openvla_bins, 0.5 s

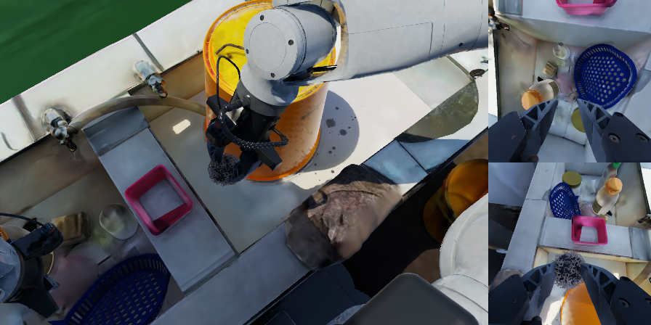R -29 5 640, -36 61 70, -66 -70 27, 39. L -318 171 596, -15 27 95, 71 70 -9, 31. Camera 725, 0 -39 -92

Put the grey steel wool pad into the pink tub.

44 160 153 130 131 118 0 128 128 128 128 128 128 103
